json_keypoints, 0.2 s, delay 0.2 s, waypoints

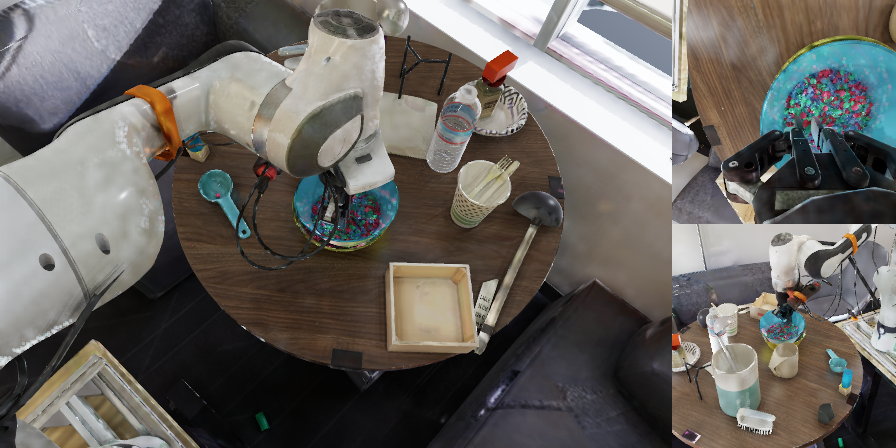R 540 -37 89, -11 -9 -99, 94 32 -13, 17. Camera 274 -234 733, 35 27 -90, 63 -78 1
{"arm": {"points": [552.6, -26.4, 208.3, 522.1, -42.7, 91.8, 557.2, -30.7, 87.0]}}

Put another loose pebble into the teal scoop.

{"arm": {"points": [553.2, -26.2, 207.2, 522.2, -41.4, 90.7, 557.8, -29.2, 85.8]}}
